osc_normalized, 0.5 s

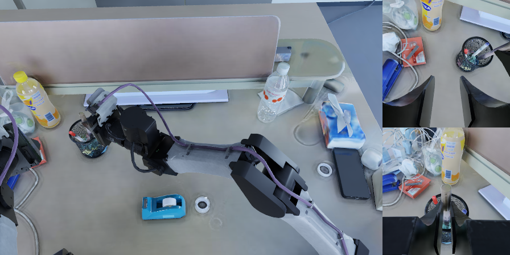R 361 298 162, 50 86 2, 86 -50 2, 10. L 265 405 208, 90 15 -41, 23 -96 15, 36. Camera -78 43 762, 56 -2 -82, -4 -100 0

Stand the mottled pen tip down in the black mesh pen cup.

[-0.001, 0.001, -0.077, 0.004, -0.003, -0.002, 1.00, 0.000, 0.000, 0.000, 0.000, 0.000, 0.000, 0.18]
